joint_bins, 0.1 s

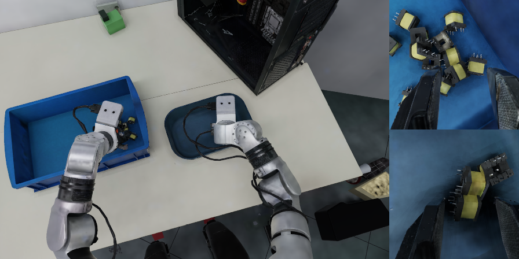R joints -59 -29 23 35 92 58 -66, 381 -178 18, 39 -22 -89, -26 -96 13, 34. L joints -75 37 -36 33 -42 70 -18, 421 117 76, 48 -27 -84, -49 -87 0, 33. Camera 118 -9 761, 35 -9 -93, -25 -97 0

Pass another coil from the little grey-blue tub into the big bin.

128 128 128 128 128 128 128 0 128 128 128 128 128 128 128 104
